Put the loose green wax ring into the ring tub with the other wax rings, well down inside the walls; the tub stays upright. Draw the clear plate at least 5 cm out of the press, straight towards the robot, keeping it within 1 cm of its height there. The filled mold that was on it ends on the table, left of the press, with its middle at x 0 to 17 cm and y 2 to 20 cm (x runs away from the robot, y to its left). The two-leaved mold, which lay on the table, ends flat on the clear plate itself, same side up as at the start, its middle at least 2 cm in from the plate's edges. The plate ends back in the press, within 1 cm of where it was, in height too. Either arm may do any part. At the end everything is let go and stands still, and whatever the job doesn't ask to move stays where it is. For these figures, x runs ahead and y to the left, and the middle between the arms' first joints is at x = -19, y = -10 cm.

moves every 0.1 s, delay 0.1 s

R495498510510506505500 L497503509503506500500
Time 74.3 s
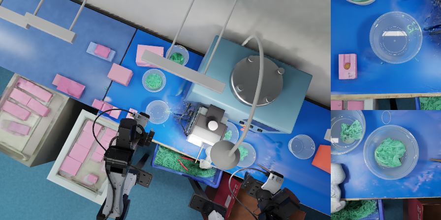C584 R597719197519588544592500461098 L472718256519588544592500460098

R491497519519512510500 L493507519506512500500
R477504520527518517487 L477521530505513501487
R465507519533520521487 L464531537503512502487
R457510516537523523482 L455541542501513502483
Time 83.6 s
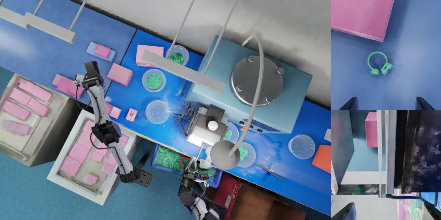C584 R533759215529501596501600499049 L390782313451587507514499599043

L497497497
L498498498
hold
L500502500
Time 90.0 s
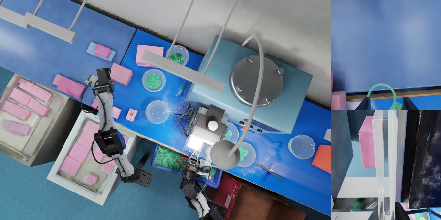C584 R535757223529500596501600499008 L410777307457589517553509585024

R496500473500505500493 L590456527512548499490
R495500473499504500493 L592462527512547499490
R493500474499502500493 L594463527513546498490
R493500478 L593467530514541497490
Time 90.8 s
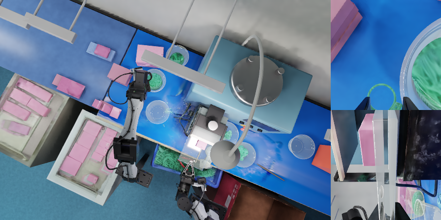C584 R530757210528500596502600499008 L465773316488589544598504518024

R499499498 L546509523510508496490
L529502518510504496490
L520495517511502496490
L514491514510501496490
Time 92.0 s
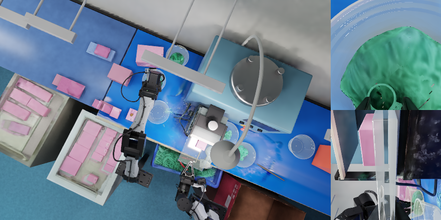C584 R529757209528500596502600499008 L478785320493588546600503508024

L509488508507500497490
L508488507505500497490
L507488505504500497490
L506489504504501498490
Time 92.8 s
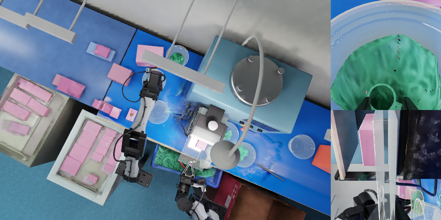C584 R529757209528500596502600499008 L480784322495587550600501508024

L500491501
L499494500
L499498500
hold
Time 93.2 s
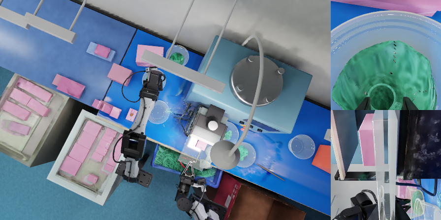C584 R529757209528500596502600499008 L480781322497586552600499508024

L499502499
L499502499
L499502500
L499502500
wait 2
L499503497498499501517
L498504495497499501517
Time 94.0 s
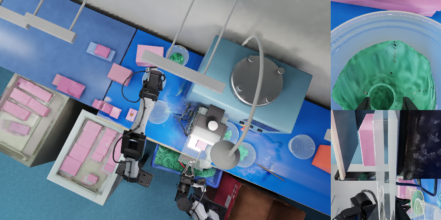C584 R529757209528500596502600499008 L480781322497586552600499508025

L498494490497499501513
L497484486497498501500
L505463474501502500500
L514445464505506499500
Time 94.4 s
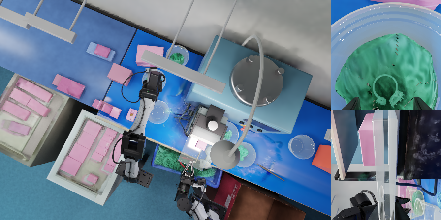C584 R529757209529500596502600499008 L480780320496587550600500508040

L520441446509516499508
L524444437511524499508
L519457427511528499510
L517464428512530499506
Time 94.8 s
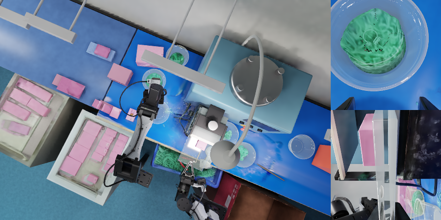C584 R529757209529500596502600499008 L484762300506582557600498493048

L513472428510524500509
L511475429508518500506
L517474432505509501509
L520475433502502501506
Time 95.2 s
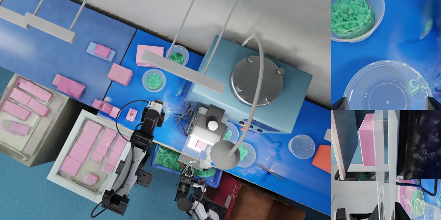C584 R529757209529500596502600499008 L488750275520575563596499470059

L526478434501497501509
L524484435499492502507
L530489438499492502509
L535488444500491501506
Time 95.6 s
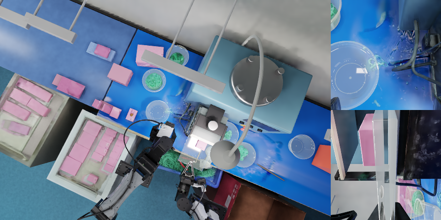C584 R529757209529500596502600499008 L502740251528572564592498461070

L547488452502492499500
L556492458502493499500
L560504468501494501500
L562510475502494503500
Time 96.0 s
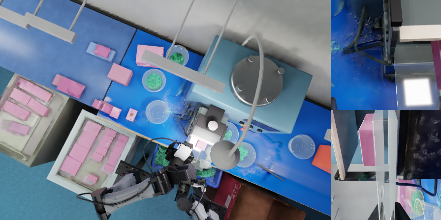C584 R529757209529500596502600499008 L522738231532572562590497456074

L549510486503494502500
L538507493503494502500
L518502500503495501500
L508497504503495500500
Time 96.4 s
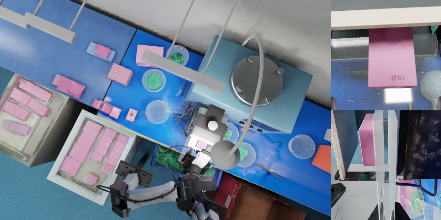C584 R529757209529500596502600499008 L539742224530573561590499456074

L501497505504496501500
L500498505503497502500
L500498504503497502500
L500498504503497502500
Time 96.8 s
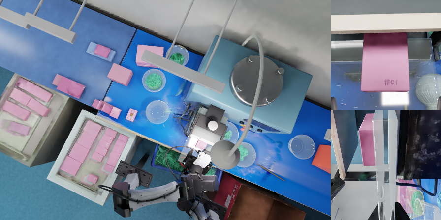C584 R529757209529500596502600499008 L540742224530573562591498458074

L500500503503498502500
L500502502502499502500
L499502501
hold
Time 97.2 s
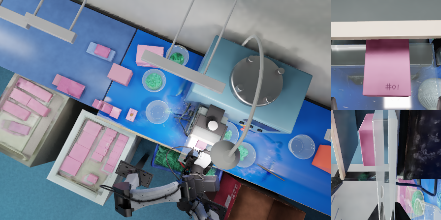C584 R529757209529500596502600499008 L540741225528571564592500460074

hold
hold
hold
L510507507500503498500
L520513515501505496500
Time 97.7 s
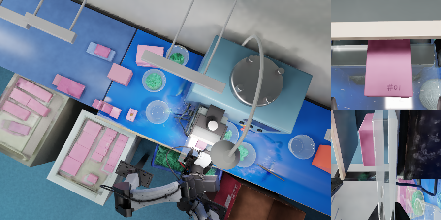C584 R529757209529500596502600499008 L540741225528571565592501460074

L519525522500504498495
L514536527499503501495
L510532522498503501500
L509524514498503500500
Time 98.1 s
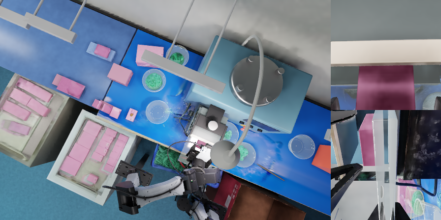C584 R529757209529500596502600499008 L543748232527570566592502460071

L508513507498503499500
L506509504498503499500
L503509503498503499491
L502508502498502500491
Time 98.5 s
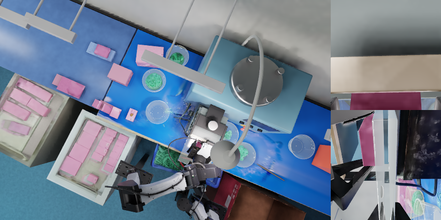C584 R529757209529500596502600499008 L545751234528570565591502459069

L501508501498502500495
L502507500498502500500
L501506500498502500500
L501507500497502500500
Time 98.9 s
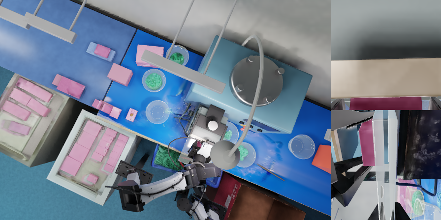C584 R529757209529500596502600499008 L545752235528570565591502459062

L501506500498502500491
L500505500498501500491
L501503500499501500495
hold
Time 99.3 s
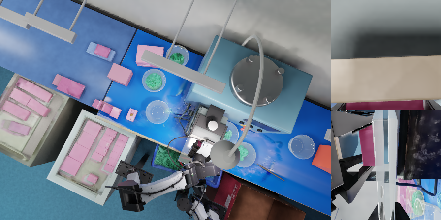C584 R529757209529500596502600499008 L545753235529572564591501458054

hold
hold
L499500500500500500481
L499500500500500500481
